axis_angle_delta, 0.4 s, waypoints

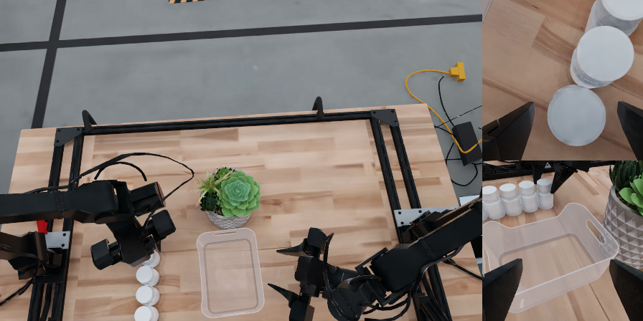R -69 -90 153, 32 82 -47, 94 -35 1, 67. L -3 213 64, -38 -17 -91, -42 91 0, 62. Camera -170 -5 962, 40 -3 -91, -7 -100 0

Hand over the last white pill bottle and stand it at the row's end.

right rotation: -0.30 0.37 0.88 0.1; gripper: 6.8
left position: 1.4 0.5 3.3; rotation: -0.21 -0.12 0.97 0.3; gripper: 6.2
